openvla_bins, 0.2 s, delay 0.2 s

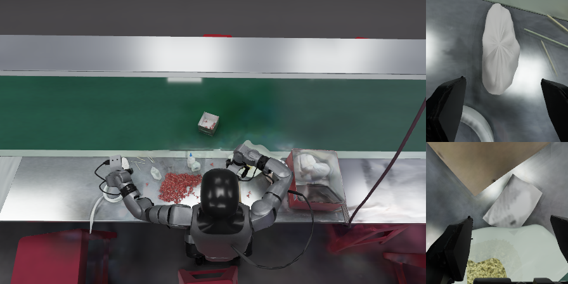R 107 145 1204, -7 58 81, -83 -49 27, 73. L -423 142 1195, -12 -6 99, 97 -20 11, 68. Camera 1167, 1 -47 -88

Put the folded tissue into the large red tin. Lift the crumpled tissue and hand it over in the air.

123 131 133 128 135 141 202 123 123 143 129 128 128 216
